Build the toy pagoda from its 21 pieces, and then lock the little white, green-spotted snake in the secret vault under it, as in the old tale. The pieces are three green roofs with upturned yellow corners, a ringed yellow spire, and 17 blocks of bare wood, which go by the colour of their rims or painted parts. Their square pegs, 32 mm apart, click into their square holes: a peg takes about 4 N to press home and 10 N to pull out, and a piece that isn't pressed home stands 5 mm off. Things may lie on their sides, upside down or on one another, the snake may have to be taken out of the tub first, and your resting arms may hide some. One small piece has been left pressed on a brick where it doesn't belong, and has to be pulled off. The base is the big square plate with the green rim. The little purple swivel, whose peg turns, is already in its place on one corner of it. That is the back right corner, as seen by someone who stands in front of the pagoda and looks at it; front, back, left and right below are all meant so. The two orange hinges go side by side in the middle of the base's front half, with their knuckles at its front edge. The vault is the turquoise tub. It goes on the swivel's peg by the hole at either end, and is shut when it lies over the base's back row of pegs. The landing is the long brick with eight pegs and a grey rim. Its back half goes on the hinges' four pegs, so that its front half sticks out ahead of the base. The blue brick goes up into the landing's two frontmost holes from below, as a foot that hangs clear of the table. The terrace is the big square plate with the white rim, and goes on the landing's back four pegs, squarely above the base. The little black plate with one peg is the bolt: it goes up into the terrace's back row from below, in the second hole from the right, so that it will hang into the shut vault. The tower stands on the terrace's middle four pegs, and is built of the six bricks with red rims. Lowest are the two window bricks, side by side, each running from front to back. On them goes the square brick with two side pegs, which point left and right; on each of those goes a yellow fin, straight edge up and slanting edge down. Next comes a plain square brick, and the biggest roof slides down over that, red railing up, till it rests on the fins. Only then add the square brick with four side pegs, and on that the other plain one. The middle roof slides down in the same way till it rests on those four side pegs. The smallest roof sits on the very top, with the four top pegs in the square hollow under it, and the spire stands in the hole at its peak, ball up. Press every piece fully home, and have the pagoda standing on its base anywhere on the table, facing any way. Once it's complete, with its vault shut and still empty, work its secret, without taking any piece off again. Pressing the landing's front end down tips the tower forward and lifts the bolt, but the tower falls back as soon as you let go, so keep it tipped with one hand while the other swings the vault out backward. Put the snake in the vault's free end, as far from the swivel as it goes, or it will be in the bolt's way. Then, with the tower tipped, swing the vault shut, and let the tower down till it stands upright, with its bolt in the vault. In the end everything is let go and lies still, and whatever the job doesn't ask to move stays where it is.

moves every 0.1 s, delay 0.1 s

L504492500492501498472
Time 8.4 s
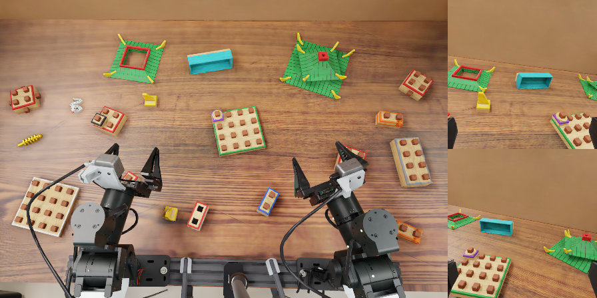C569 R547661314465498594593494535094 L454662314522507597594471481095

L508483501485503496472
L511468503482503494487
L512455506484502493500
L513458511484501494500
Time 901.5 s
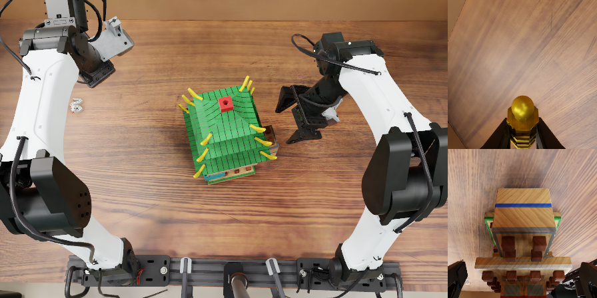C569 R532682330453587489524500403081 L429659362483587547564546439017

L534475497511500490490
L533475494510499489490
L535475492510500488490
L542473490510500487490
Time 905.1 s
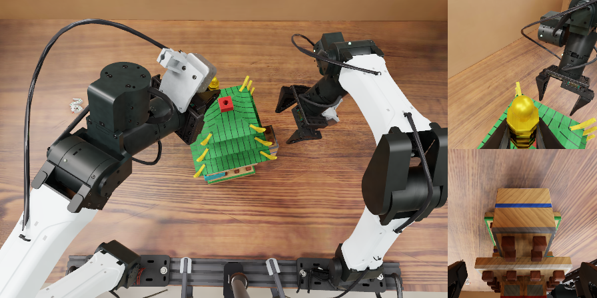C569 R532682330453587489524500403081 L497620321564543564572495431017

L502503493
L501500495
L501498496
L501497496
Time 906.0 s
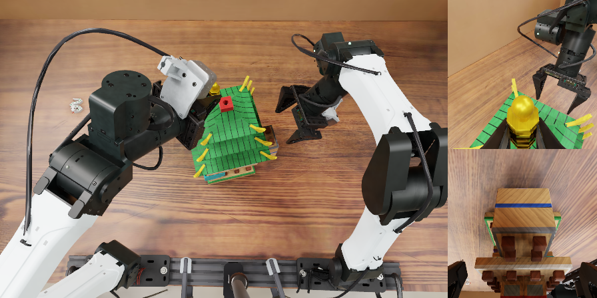C569 R532682330453587489524500403081 L497621319565542563571495430017

hold
hold
hold
L505502503
L508502505500501500490
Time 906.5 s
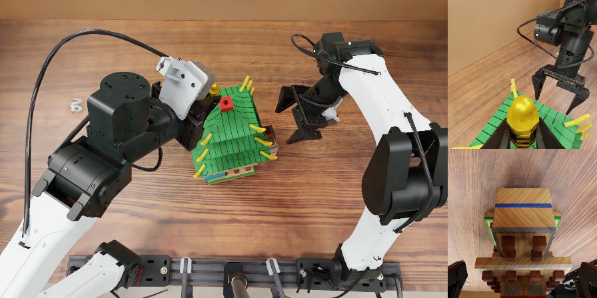C569 R532682330453587489524500403081 L497620319566541563571494430017

L509505507
L508507509
L507506508499500501490
L505507507
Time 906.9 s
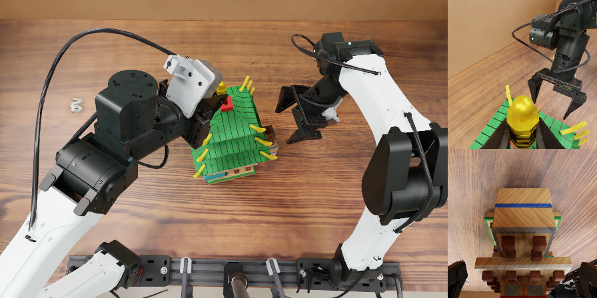C569 R532682330453587489524500403081 L500620320567540562570494429017

L503509506
L502512505
L501511505
L501507504
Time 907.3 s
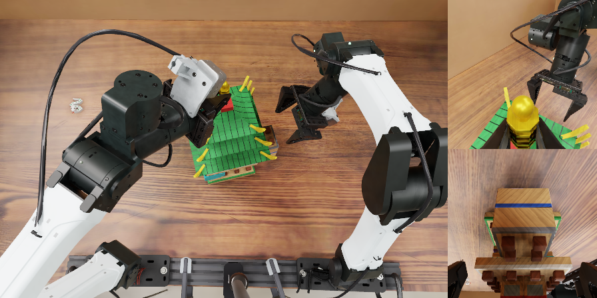C569 R532682330453587489524500403081 L501622320568540562569494428017

L500505504
L500505504
L500505504
L500505504
L500505504
L500504503
L499503502
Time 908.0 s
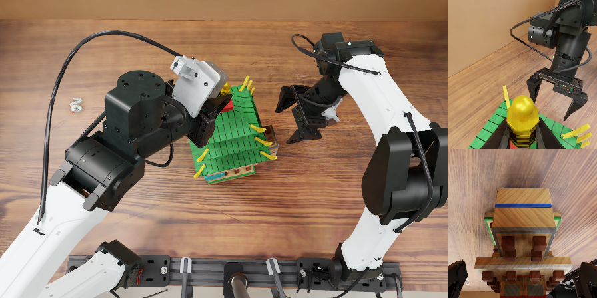C569 R532682330453587489524500403081 L502623321568540562569494428017

L499501502
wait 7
L499500501
L499501501
L499502501
L500504501
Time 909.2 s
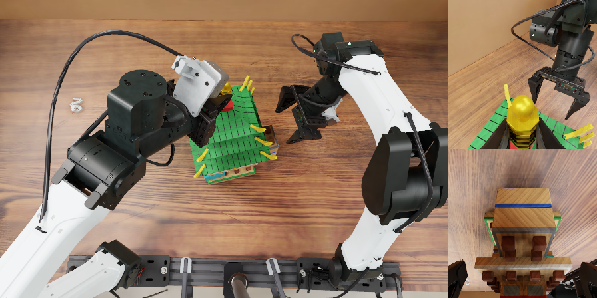C569 R532682330453587489524500403081 L502623321567541562570494429017

L500504501
L500503500
L500502500
L500502500
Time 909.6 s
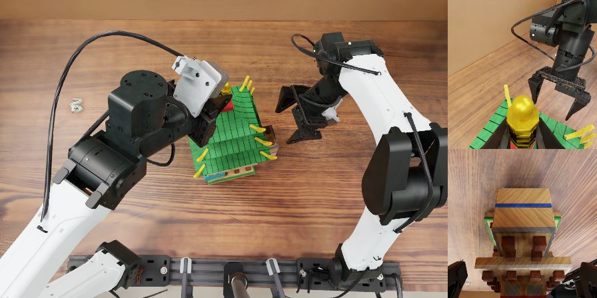C569 R532682330453587489524500403081 L502624322567541562570494429017

L500502500
L500502500
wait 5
L499502500
L500505500
L499506500
